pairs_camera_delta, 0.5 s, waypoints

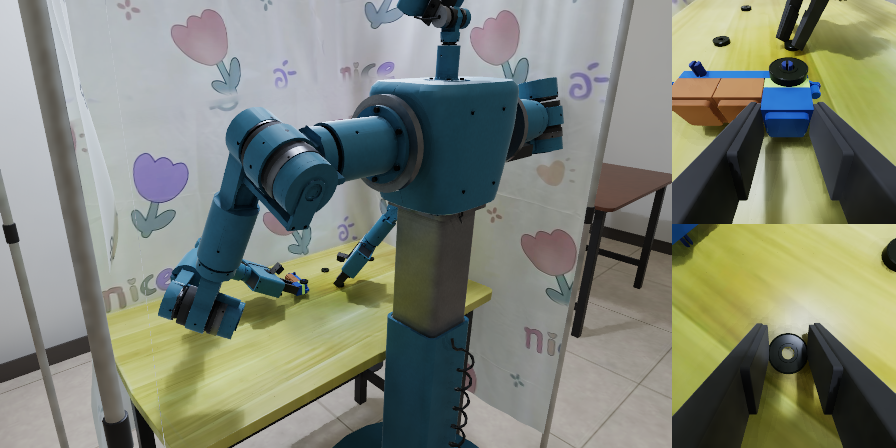R 12 176 1477, -54 73 42, 26 -33 91, 25. L -132 187 1398, 73 31 60, 53 29 -80, 30. Camera 689, 0 -94 -34

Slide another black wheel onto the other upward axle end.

R: position x=-14 y=-30 z=-10 rotation rx=+0.1 ry=-2.0 rz=-0.6 grip=-11 | L: position x=+0 y=+0 z=+0 grip=-5
